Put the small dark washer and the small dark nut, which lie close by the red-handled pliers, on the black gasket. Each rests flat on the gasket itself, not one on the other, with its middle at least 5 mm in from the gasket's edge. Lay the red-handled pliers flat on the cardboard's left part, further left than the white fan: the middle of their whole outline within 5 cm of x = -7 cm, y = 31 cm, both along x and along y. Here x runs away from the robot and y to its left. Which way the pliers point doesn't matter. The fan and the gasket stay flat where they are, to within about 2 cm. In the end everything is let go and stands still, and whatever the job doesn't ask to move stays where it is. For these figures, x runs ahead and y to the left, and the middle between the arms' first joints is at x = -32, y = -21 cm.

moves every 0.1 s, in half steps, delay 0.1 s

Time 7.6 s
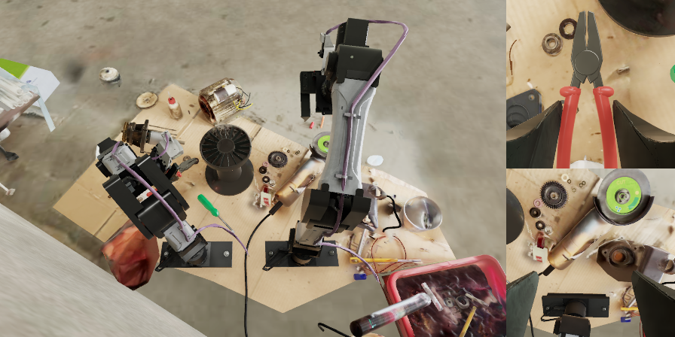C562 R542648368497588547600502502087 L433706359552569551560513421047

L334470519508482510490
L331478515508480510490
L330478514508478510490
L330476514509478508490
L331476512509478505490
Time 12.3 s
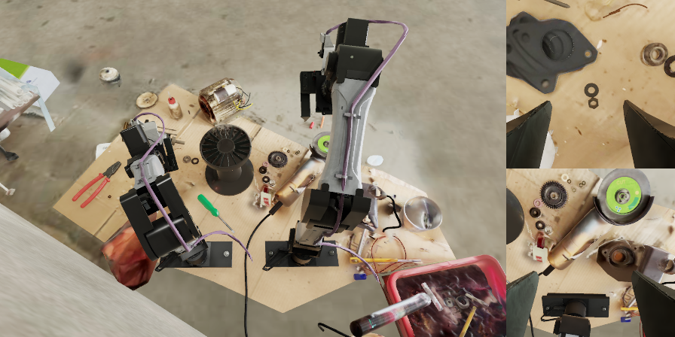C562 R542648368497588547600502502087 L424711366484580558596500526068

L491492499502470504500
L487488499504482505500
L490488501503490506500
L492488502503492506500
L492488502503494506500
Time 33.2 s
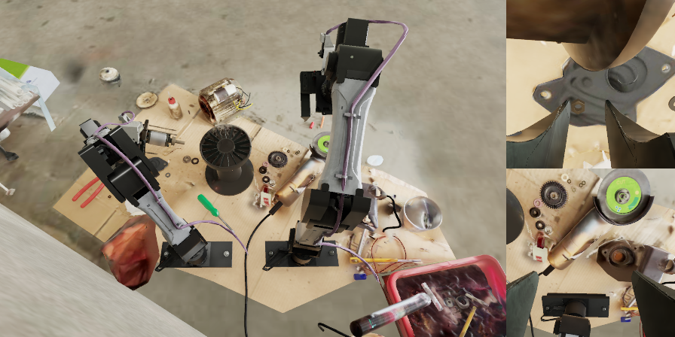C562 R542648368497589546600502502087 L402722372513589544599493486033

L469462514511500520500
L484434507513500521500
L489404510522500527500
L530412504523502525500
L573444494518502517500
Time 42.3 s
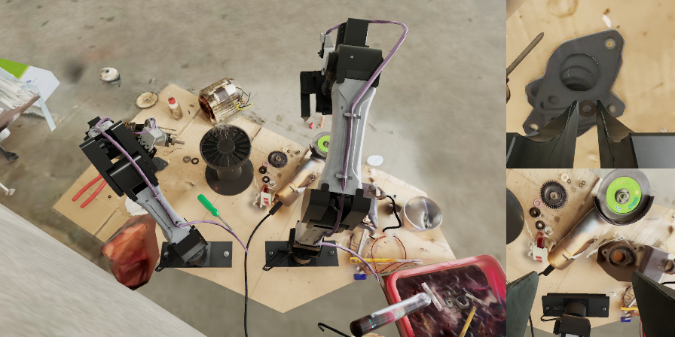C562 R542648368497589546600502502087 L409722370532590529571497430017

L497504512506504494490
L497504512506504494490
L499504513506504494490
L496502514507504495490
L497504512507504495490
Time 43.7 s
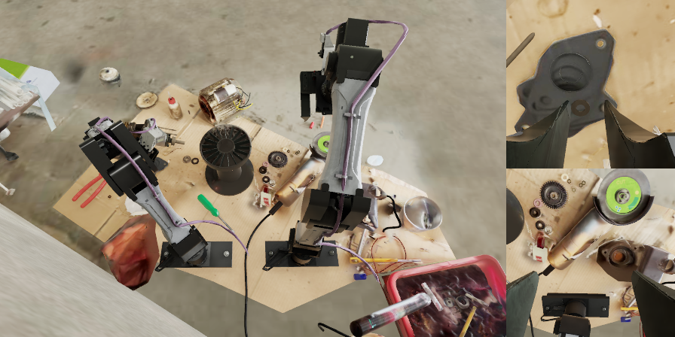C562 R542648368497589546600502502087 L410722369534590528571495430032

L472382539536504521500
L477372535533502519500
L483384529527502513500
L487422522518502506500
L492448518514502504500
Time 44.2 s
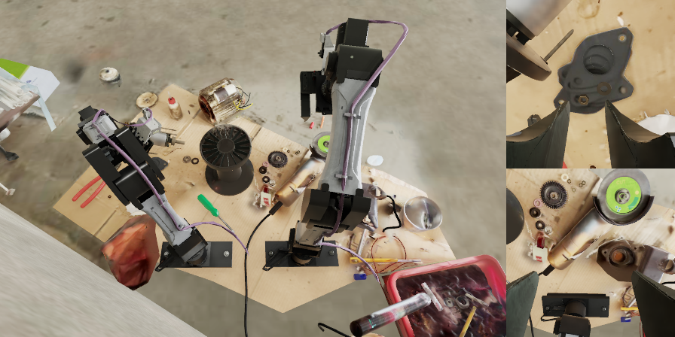C562 R542648368497589546600502502087 L407709372526589537570509429033

L492456518514502504500
L492456518514502504500
L492456518514502504500
L492456518514502504500
L492456518514502504500
L492456518514502504500
L493462517514502504500
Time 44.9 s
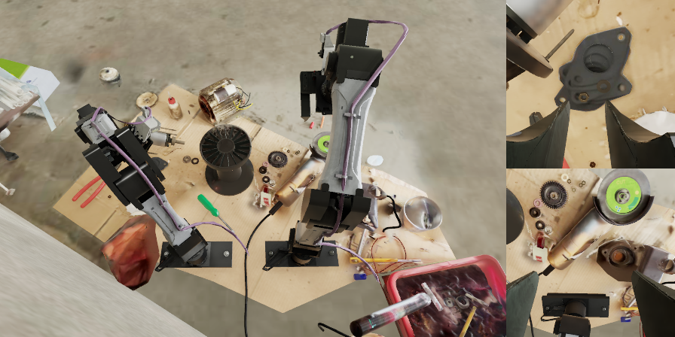C562 R542648368497589546600502502087 L407707372526589537570510429033

L496474511511502502500
L498490503
L497496501
L497496501
L497498501
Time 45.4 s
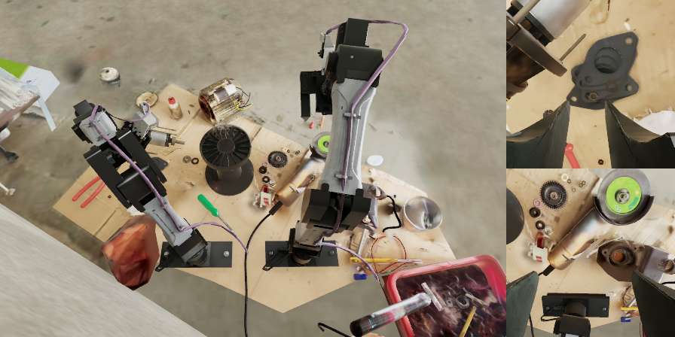C562 R542648368497589546600502502087 L406704374525588541569514429033

L496498500
L496498500
L497496501
L497498501
L497498501
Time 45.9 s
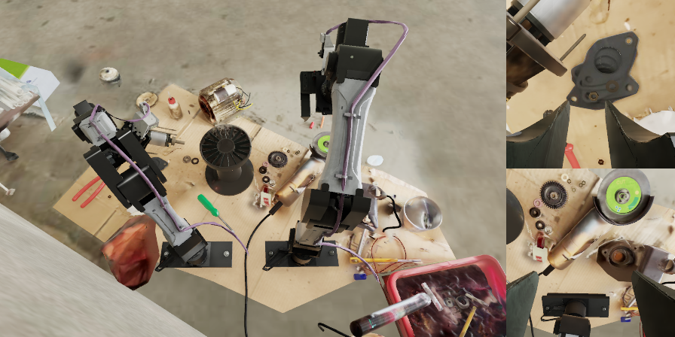C562 R542648368497589546600502502087 L406704374525588541569514429033

L497498501
L497496501
L497498501
L497498501
L496498500
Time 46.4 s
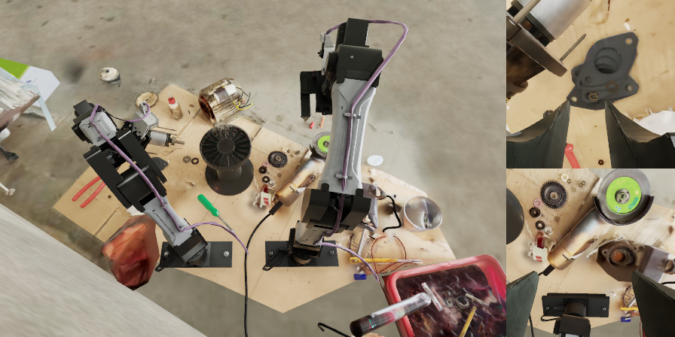C562 R542648368497589546600502502087 L406704374525587541569514429033

L496498500
L497498501
done
